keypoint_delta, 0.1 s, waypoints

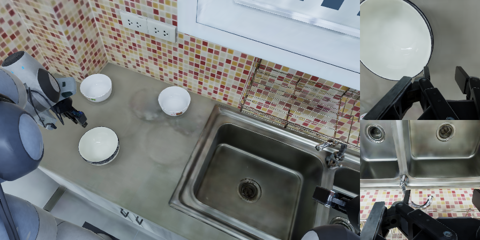R 366 583 142, 18 90 40, -91 0 42, 88. L -385 829 505, 21 98 -1, -85 18 49, 42. Camera 962, 0 85 53, 100 0 0

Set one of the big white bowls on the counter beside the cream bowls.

L521483553490490543468513525
